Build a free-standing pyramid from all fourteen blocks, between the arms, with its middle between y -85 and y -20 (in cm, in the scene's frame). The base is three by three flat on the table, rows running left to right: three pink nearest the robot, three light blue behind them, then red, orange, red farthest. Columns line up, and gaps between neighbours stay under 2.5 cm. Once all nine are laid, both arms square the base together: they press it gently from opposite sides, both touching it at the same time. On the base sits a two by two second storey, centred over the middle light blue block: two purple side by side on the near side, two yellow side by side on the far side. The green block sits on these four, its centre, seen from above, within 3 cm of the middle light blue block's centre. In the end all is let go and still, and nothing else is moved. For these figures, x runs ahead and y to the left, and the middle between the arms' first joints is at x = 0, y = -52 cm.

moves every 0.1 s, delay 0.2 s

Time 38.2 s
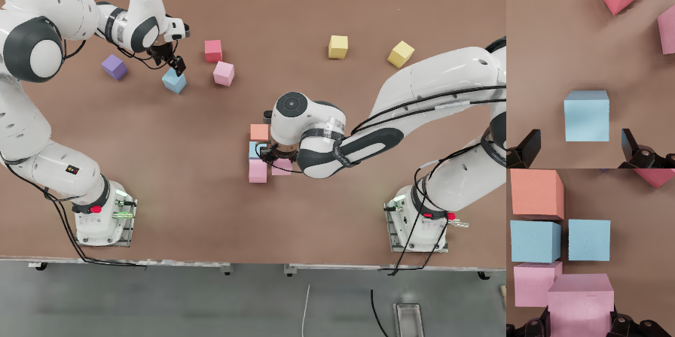C569 R521764354499600499600501502055e613626332 L421769448497600500585502447086e383631363

R507503502501503499490 L502504498
R507503502501503499490 L501503499
R506502501 L502501499
R504501500
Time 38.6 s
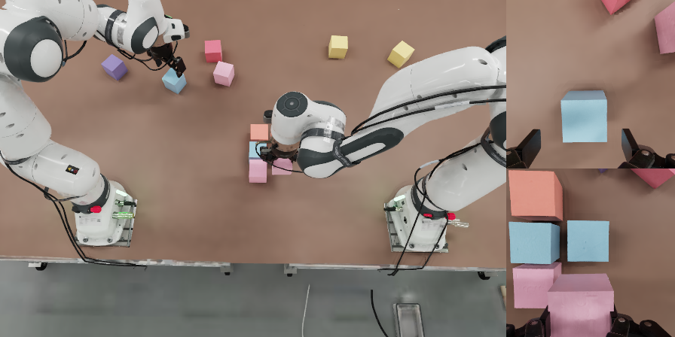C569 R522764355500600499600500501055e613626332 L422770447499600500585500447086e383631363

R502500500 L502500500
hold
hold
hold
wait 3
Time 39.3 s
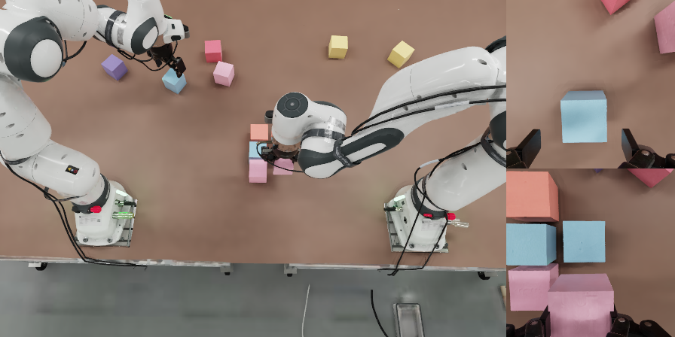C569 R523764355500600499600500500055e613626332 L422770447500600500585500447086e383631363

hold
hold
hold
hold
